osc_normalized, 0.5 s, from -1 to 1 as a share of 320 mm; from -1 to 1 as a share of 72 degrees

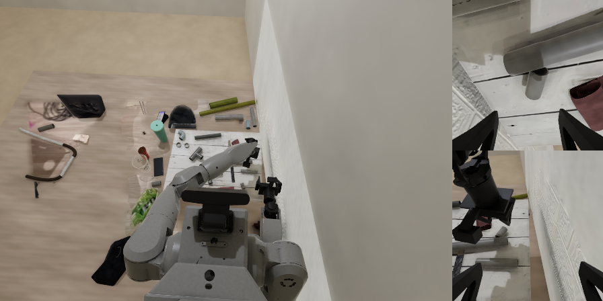R 441 -243 206, 93 0 -36, -1 -100 -2, 89. L 649 -159 74, 20 -8 -98, 25 97 -3, 54. Camera -31 -33 1440, 46 2 -89, 5 -100 1

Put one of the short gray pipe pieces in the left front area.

[0.000, 0.000, 0.000, 0.000, 0.000, 0.000, -0.98, 0.001, -0.006, 0.005, -0.001, 0.000, 0.002, -0.23]
